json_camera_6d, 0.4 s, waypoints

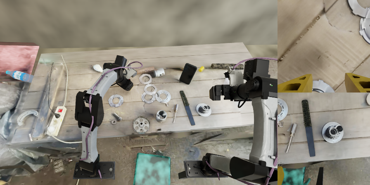R 384 8 682, 1 9 100, 100 -1 -1, 94. L -73 -45 961, 26 27 93, 76 54 -37, 34. Camera 898, -1 -53 -85
{"right": {"position": [0.384, 0.008, 0.682], "rotation": [-0.012, -0.996, 0.087, 1.000, -0.013, -0.007], "gripper": 0.094}, "left": {"position": [-0.073, -0.045, 0.961], "rotation": [0.599, -0.798, 0.066, 0.758, 0.538, -0.368], "gripper": 0.034}}

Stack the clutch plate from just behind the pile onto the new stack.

{"right": {"position": [0.384, 0.008, 0.682], "rotation": [-0.013, -0.996, 0.086, 1.000, -0.014, -0.007], "gripper": 0.094}, "left": {"position": [0.030, -0.075, 0.987], "rotation": [0.323, -0.939, 0.121, 0.935, 0.296, -0.198], "gripper": 0.036}}
